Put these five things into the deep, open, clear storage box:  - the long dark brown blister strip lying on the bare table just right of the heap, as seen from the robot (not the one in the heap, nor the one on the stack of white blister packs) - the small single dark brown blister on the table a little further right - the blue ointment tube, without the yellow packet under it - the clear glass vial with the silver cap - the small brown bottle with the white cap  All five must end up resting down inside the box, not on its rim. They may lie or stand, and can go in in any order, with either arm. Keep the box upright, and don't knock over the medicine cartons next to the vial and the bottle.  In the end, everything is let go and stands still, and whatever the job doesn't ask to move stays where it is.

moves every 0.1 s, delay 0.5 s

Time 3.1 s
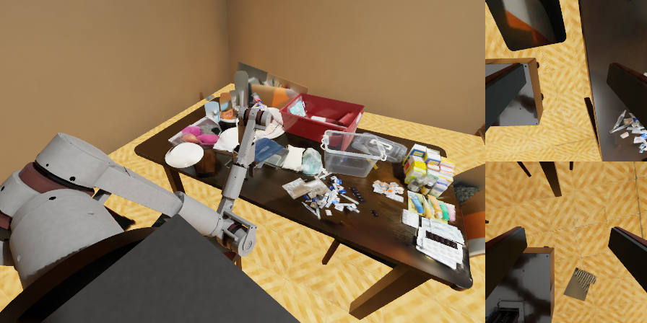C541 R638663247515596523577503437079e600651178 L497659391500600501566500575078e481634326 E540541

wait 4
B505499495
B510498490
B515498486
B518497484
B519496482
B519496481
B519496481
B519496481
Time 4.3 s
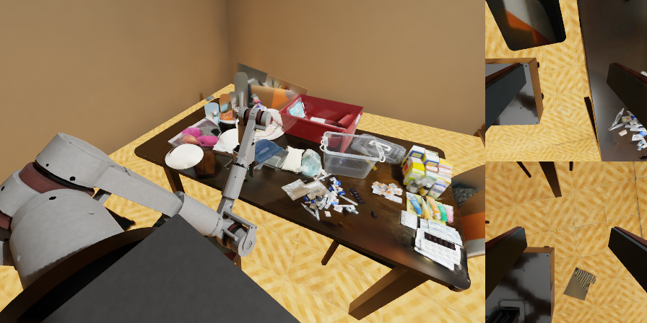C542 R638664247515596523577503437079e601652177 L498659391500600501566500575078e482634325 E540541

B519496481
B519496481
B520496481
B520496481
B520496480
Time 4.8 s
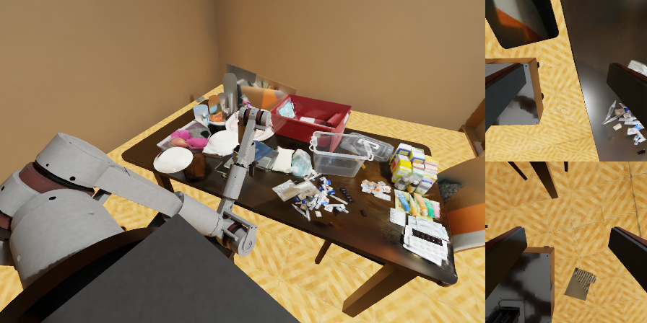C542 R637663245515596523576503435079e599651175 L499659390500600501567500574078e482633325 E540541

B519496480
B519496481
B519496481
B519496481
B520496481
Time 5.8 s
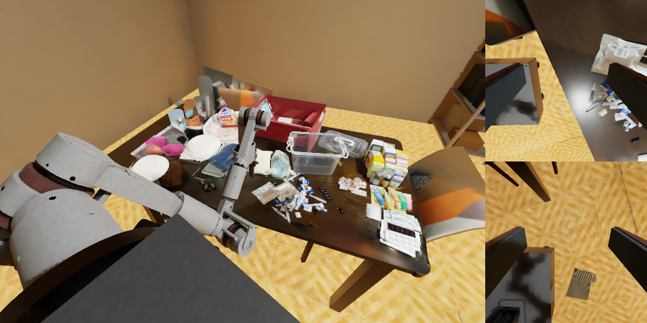C541 R642661246515596523577503436079e604648177 L502656392500600501567500575078e486631326 E540541

B519497480
B520496481
B520496481
B520496481
B520496481
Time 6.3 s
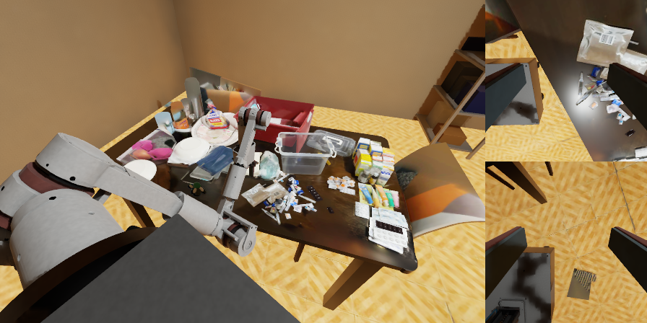C541 R638662247515596523576503436079e600650177 L499657392500600501567500574078e483632327 E540541

B519496480
B519496480
B519496481
B519496481
B519496481
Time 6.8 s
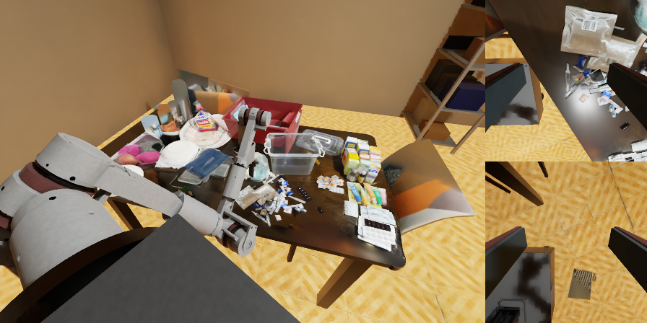C542 R643663245515596523577503436079e605650175 L504658390500600501567500575078e487632325 E540541

B520496481
B520497481
B520497481
B520497481
B519496481
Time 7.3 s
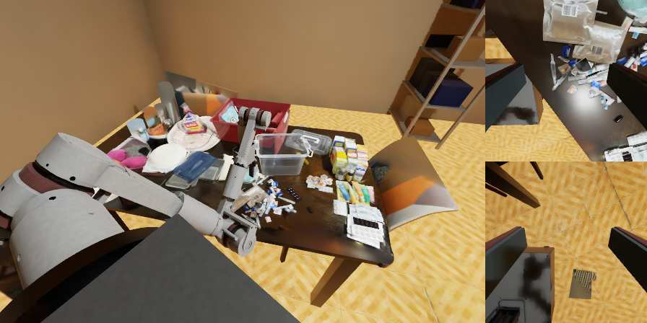C542 R640662251515596523578503437079e604649181 L499657394500600501565500576078e484631328 E540541

B519496481
B519496480
B519496480
B520496481
B520496481
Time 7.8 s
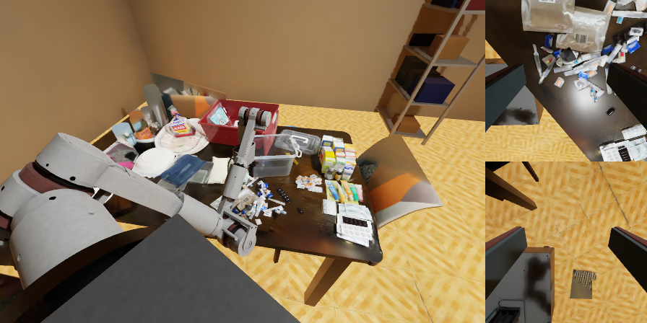C542 R641664247515596523577503436079e603652177 L500659391500600501566500575078e485634325 E540541

B520497481
B520497481
B519497481
B519496481
B519496481
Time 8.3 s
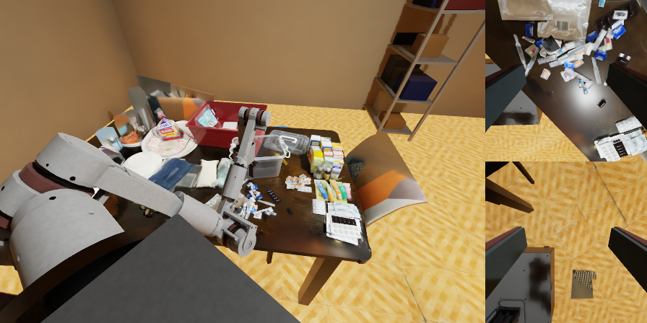C542 R641669249515596523576503435079e603656179 L503664394500600501567500574078e486638329 E540541

B520496481
B520497480
B520497480
B520497480
B519496481
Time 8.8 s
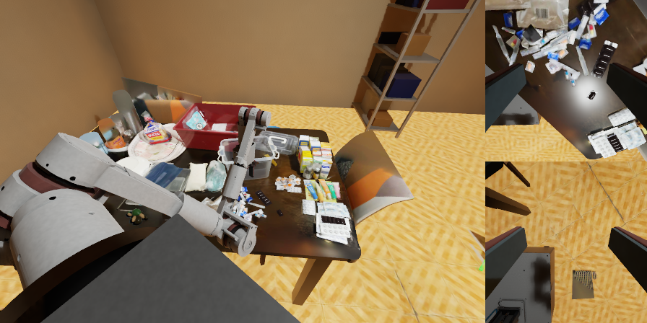C542 R640662246515596523577503436079e603649176 L500657390500600501566500575078e484631325 E540541

B519496481
B519496481
B520497481
B520497481
B520497481
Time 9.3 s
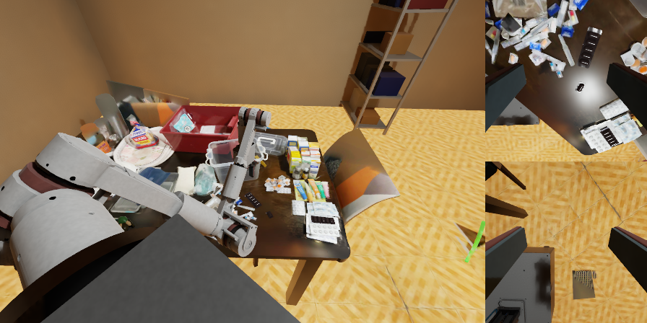C542 R639664244515596522576503435079e601651175 L501659390500600501567500574078e484633325 E540541

B520497481
B520496480
B520496480
B520496481
B520497481
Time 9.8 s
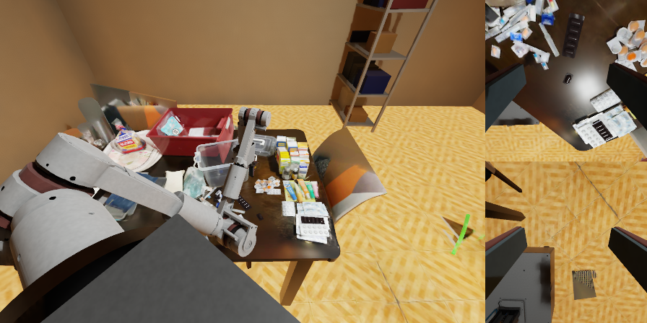C542 R643663249515596523577503437079e606651179 L502658393500600501566500576078e487633327 E540541

B519497481
B519497481
B519497481
B515497486
B510498491
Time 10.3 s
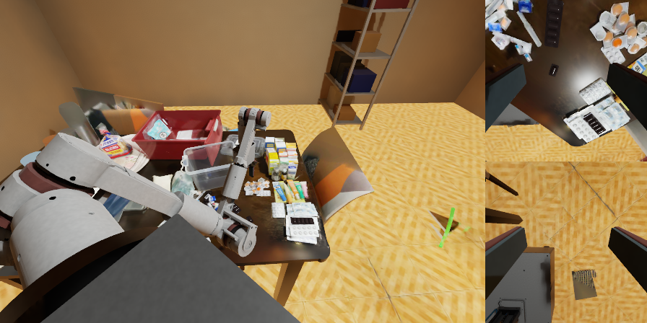C542 R645663246515596523577503436079e607651177 L505659391500600501566500575078e489633326 E540541

B506499495
hold
hold
hold
hold
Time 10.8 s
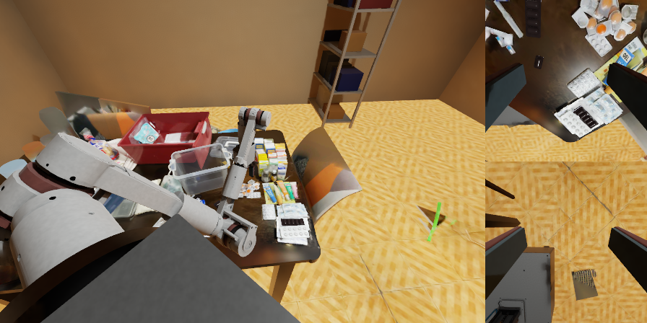C542 R641665247515596523577503436079e603653177 L500661391500600501566500575078e484635326 E540541

L491503500
L482507499500501500500
L469513499499503500489e469518504
L459518499499504500489e459522505
L450526499500505501477
L449532498499507500484
L459536498499505500490
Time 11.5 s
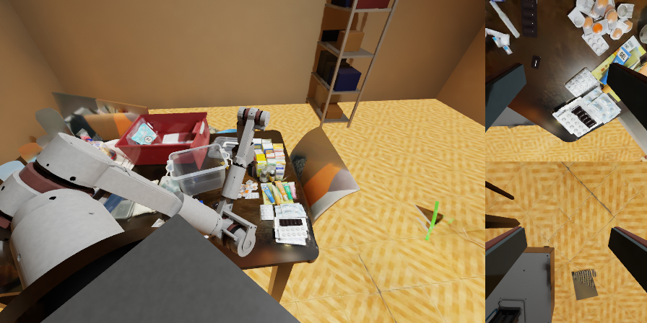C541 R641663248515596523577503437079e604650179 L498658393500600502566499575078e482634327 E540541

L469537498499503501500
L482532497
L491527498
L497515499
L499504499e493502499
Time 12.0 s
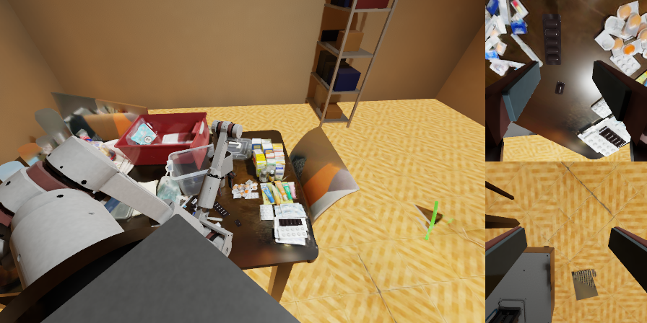C541 R641663248515596523577503437079e604650179 L477671392501600500573500568054e465644325 E540541

Le495501501
hold
hold
hold
L500510499500500500494
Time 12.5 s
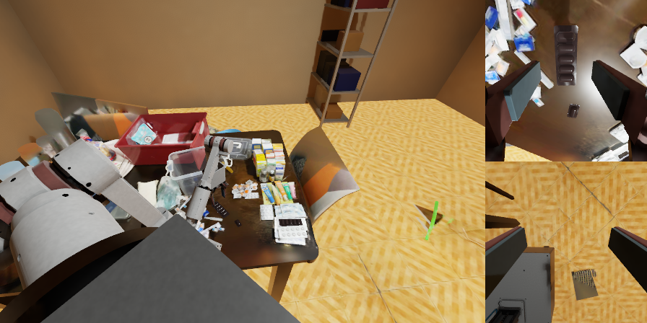C541 R641663248515596523577503437079e604650179 L470684391500600499575501567053e456649319 E540541

L500520498500499500494
L499526496500499500495
L499528497
L499524497
L499520498
L500515499e488503498
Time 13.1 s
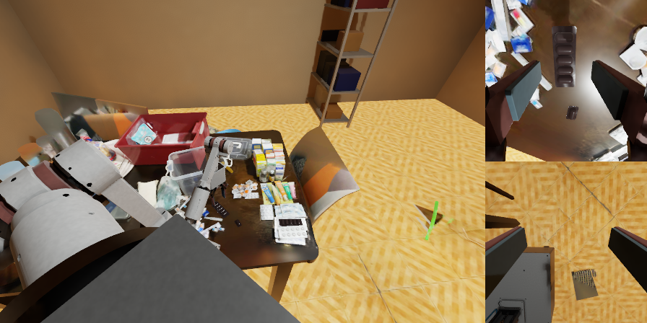C541 R641663248515596523577503437079e604650179 L470687392500600500575500567051e454649319 E540541

L500511499e488502500
L498505500
hold
hold
hold
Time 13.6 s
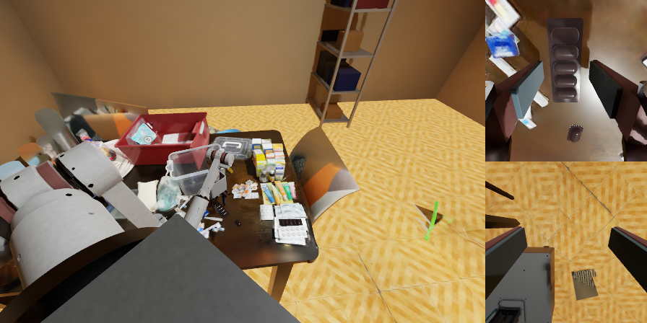C541 R641663248515596523577503437079e604650179 L470699391500600500574500567048e451651313 E540541

L500499500500500500495
L500499500500500500495
L500500500500500500490
L500500500500500500490
L500499500500500500490
L500499500500500500490
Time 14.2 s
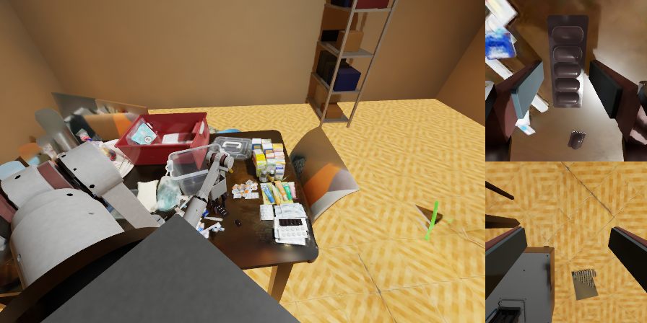C541 R641663248515596523577503437079e604650179 L470701390500600499574500567048e449652313 E540541

L500500500500500500490
L500500500500500500490
L500500500500500500495
L500500500500500500495
L500492500500500500495
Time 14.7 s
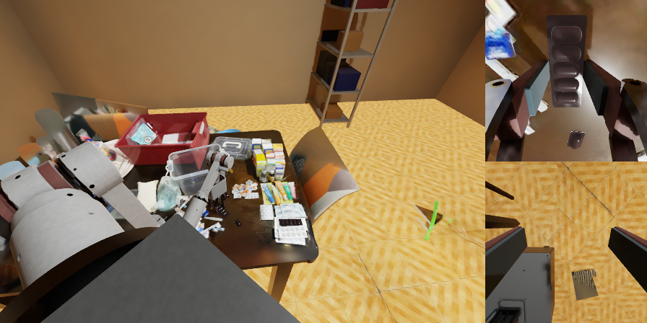C541 R641663248515596523577503437079e604650179 L470701391500600500574500567036e449652313 E540541

L500484499500500500505
L501472500
L501464501
L500452504
L499443506500501500500
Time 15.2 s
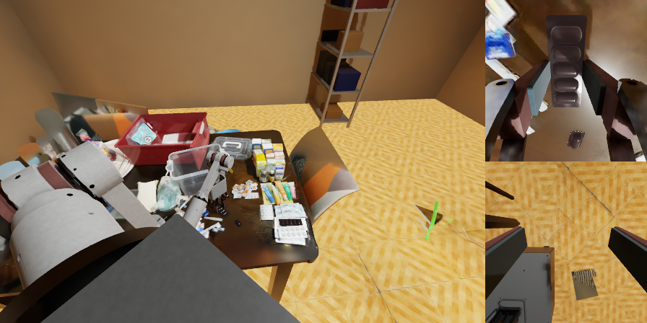C541 R641663248515596523577503437079e604650179 L470701390500600499574500567034e449652313 E540541

L495438514501506499500
L491437520501510499500
L482445534501512500500
L475454544501513500500
L468470551501513500500
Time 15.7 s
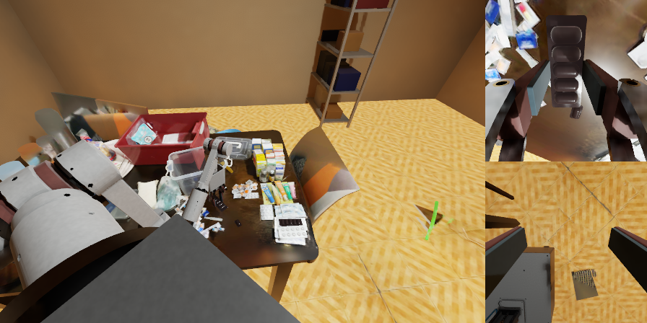C541 R641663248515596523577503437079e604650179 L469683390500600498574502567034e452649321 E540541

L465482556501514500500
L463491557501513500500
L462495557501512500500e469475534
L466501549500508501500e475477527
L471505543500505500500
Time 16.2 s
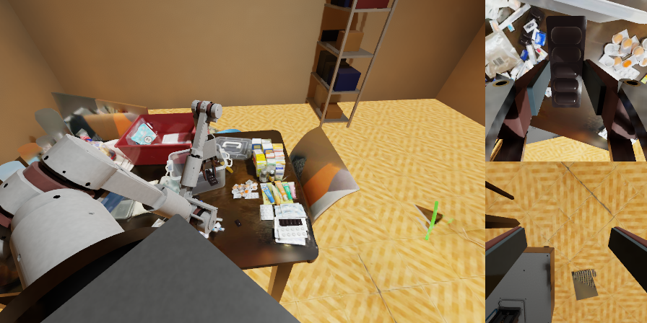C541 R641663248515596523577503437079e604650179 L461656405500600499587500550034e450638347 E540541

L477507534
L481506526
L490503513
L497500504
hold
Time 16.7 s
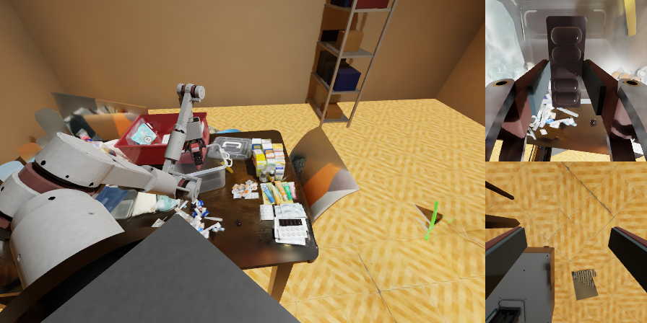C541 R641663248515596523577503437079e604650179 L443654433500600499595500530034e435627365 E540541

hold
hold
L499513500
L499526500
L499541498499500501500
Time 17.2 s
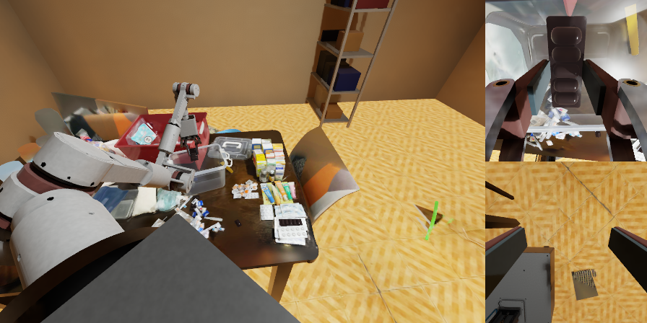C541 R641663248515596523577503437079e604650179 L437657442500600500596500529034e429623369 E540541

L499551499
L498553498
L498550498
L498544498
L499538498
L500531498
L499526498
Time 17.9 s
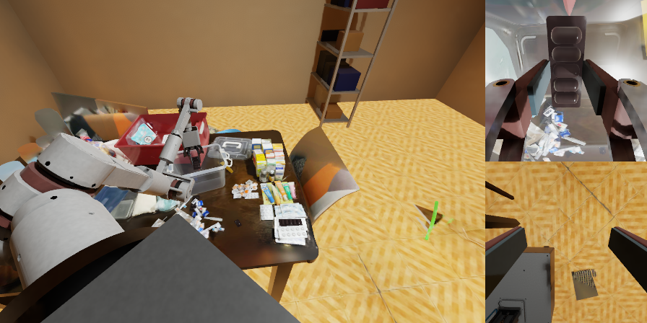C541 R641663248515596523577503437079e604650179 L437675443500600500596500529034e428628364 E540541

L499518499
L500512499
L500506500500500500514
L500502499500500500508
L500500499500500500505
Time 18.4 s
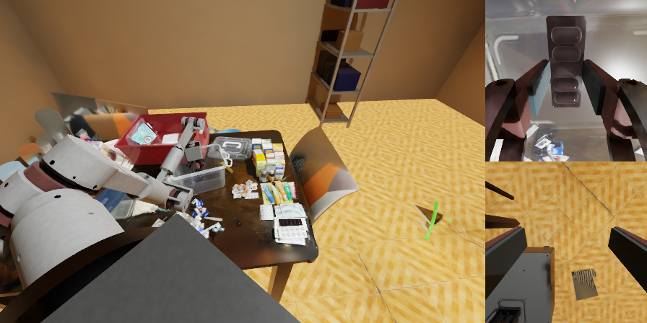C541 R641663248515596523577503437079e604650179 L437695442500600500596500529034e427633358 E540541

hold
hold
hold
hold
hold
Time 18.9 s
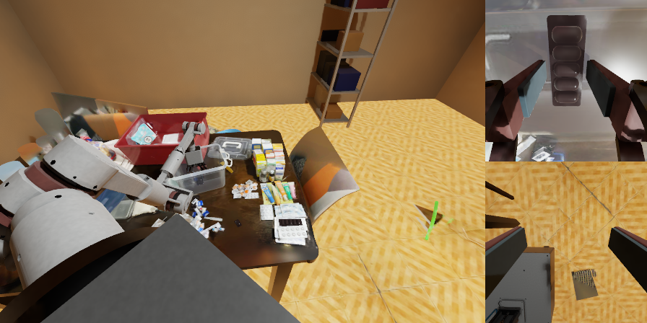C541 R641663248515596523577503437079e604650179 L436700442500600499596500529043e427634357 E540541

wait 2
L500490500
L500480501
L501467501
L500457501
L502447500
L504440498
L512440490
L519444481
L529460468500499500500
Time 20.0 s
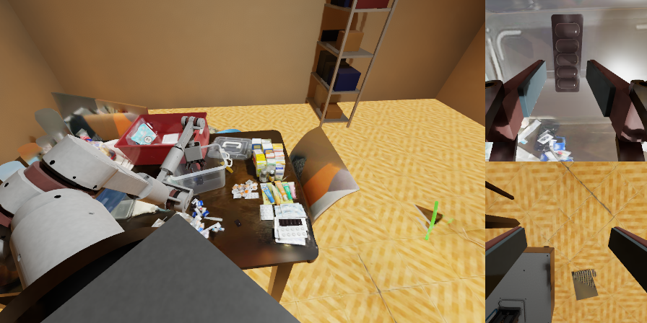C541 R641663248515596523577503437079e604650179 L436691441500600498596501528043e427633359 E540541

L535473460501497500500
L540488454500496499500
L541498452500496499500
L541503451500496500500
L541506450500495500500
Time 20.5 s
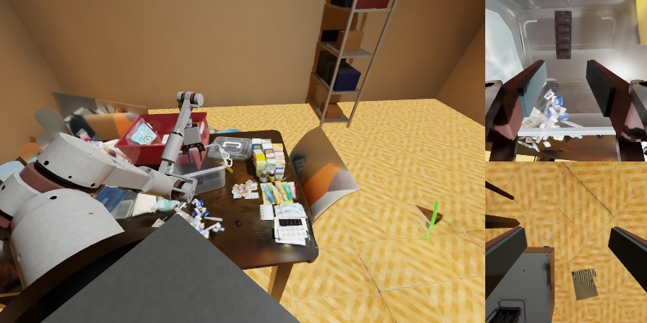C541 R641663248515596523577503437079e604650179 L440664436500600498596501529043e431628364 E540541

L541506450500494500500
L540506450500494499500
L540510451500495499500e535512454
L540514450499495500500e531511451
L538523453499496500500
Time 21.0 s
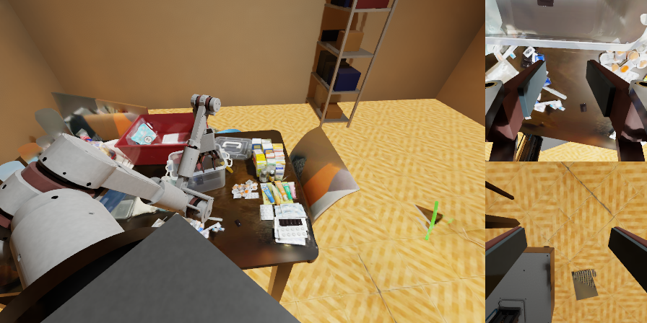C541 R641663248515596523577503437079e604650179 L462657410500600499593501538043e449636350 E540541

L533531458500497500500
L523536468499497500500
L515538478
L506533488e480511482
L502527494e476509493
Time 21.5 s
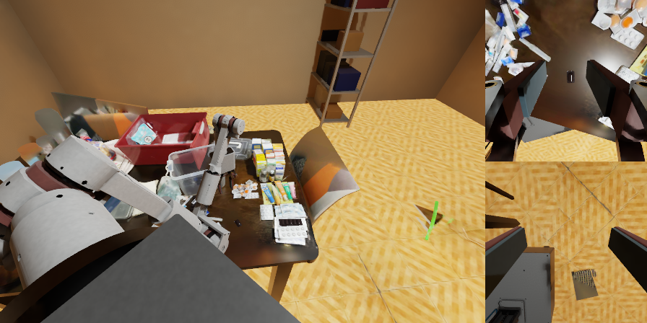C541 R641663248515596523577503437079e604650179 L482663385499600499588501548043e464643328 E540541

L498514499
L499504499
hold
hold
L501510499500499500490
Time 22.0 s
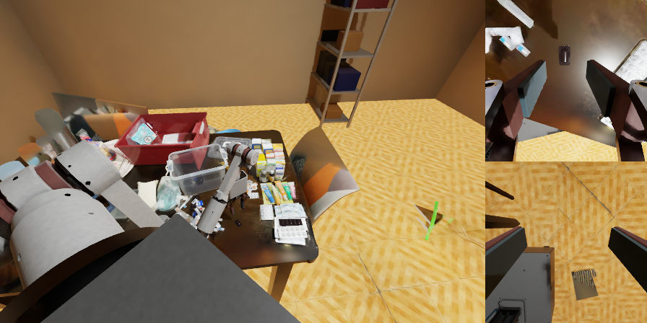C541 R641663248515596523577503437079e604650179 L492680373500600499586501551043e462649311 E540541

L501520499501499499490
L500527497500499499493
L500530497e477506495
L499526498e476506500
L497521500
L499515500
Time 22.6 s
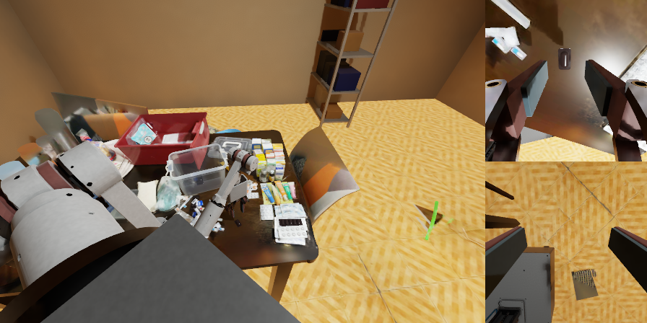C541 R641663248515596523577503437079e604650179 L492685373500600499586500552037e457651309 E540541

L499511499
L499505499e490501503
Le492501504
hold
hold
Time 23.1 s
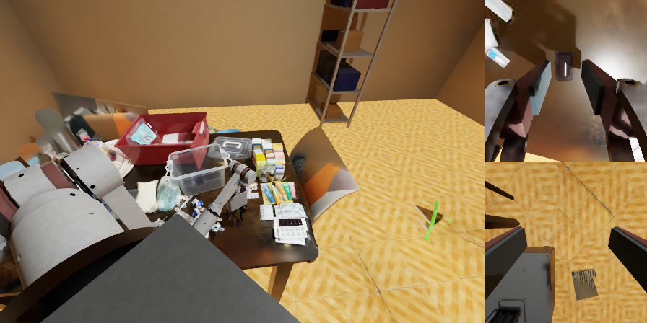C541 R641663248515596523577503437079e604650179 L492698373501600499585500552033e450653306 E540541

hold
L500500500501500500495
L500500500501500500495
L500500500500500500490
L501499500500500500490
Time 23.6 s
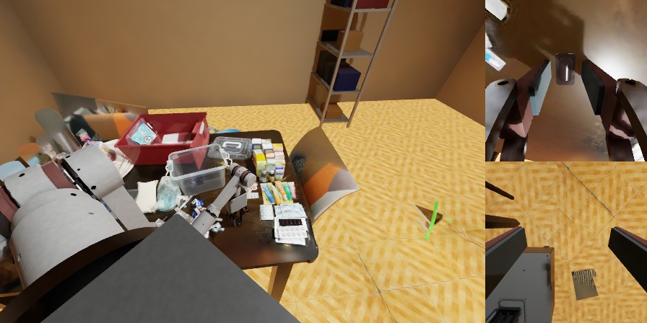C541 R641663248515596523577503437079e604650179 L492700372500600499585500553033e447654307 E540541

L500499500500500500490
L500500500500500500490
L500500500500500500490
L500499500500500500495
L500499500500500500495
L500492500500500500495
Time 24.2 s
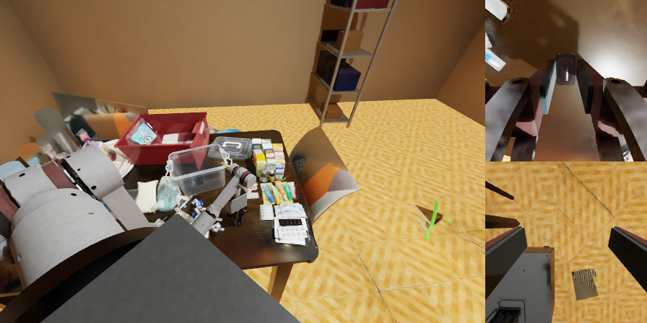C541 R641663248515596523577503437079e604650179 L492700372500600500585500552021e447654306 E540541

L500485501500500500505
L499474503
L497465504
L493456510e507494527
L488449515e508491534
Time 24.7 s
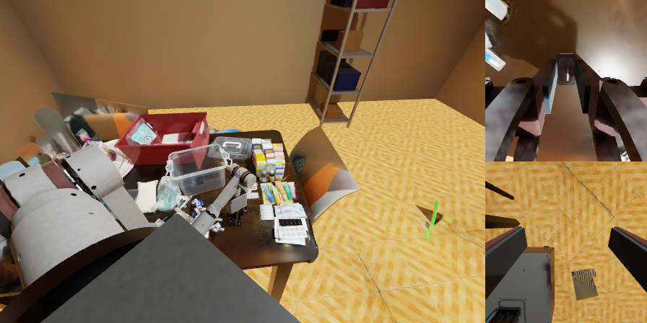C541 R641663248515596523577503437079e604650179 L491700372500600499585500552019e447654307 E540541

L479448525501502500500
L473451531501504500500
L465459538501505500500
L461465542501506499500
L457471544501506500500e486483542
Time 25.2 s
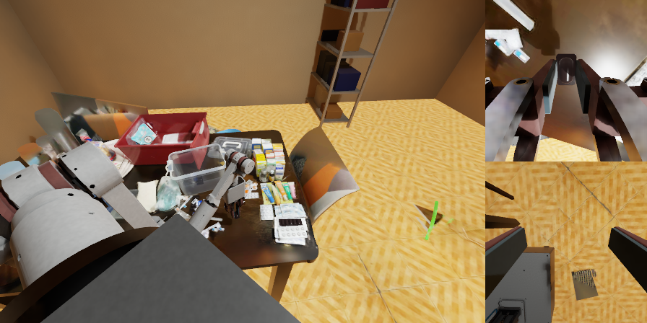C541 R641663248515596523577503437079e604650179 L489683374500600498585501552019e450651315 E540541

L456476545501506500500e483482539
L457479544500506500500
L454479545500507500500
L454485545501506500500
L454490545501505500500
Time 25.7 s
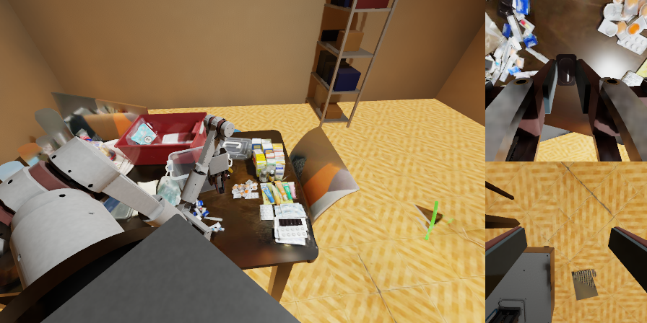C541 R641663248515596523577503437079e604650179 L475663389500600499590500545019e448645336 E540541

L458498540500503501500
L462503535500502501500
L471506526
L477505521e490492507
L488503511e498496504
